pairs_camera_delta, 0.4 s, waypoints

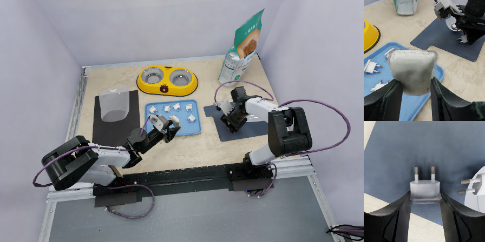R 270 40 969, -13 36 93, 68 -64 34, 38. L -30 16 849, 74 -59 33, 68 64 -37, 34. Camera 889, -2 -49 -87

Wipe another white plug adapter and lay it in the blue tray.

R: position x=-11 y=-38 z=-47 rotation rx=+7.7 ry=-4.7 rz=-2.7 grip=-38 | L: position x=+0 y=+0 z=+0 rotation rx=+0.1 ry=+0.0 rz=+0.0 grip=-34
